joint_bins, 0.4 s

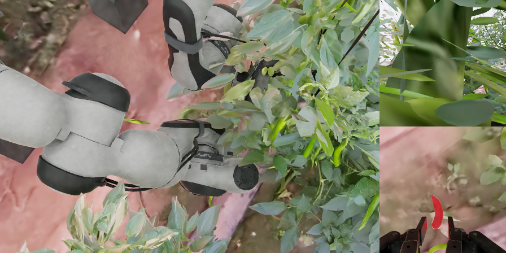R joints 9 87 12 -74 -19 143 -130, 497 -52 9, -27 -3 -96, 36 92 -13, 35. L joints -27 34 8 -135 157 96 -156, 662 146 490, 99 4 11, 8 -91 -41, 9. Camera 566 -231 1431, -13 19 -97, 82 57 0

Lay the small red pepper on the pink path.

129 137 128 136 128 129 128 99 128 128 128 128 128 128 128 1
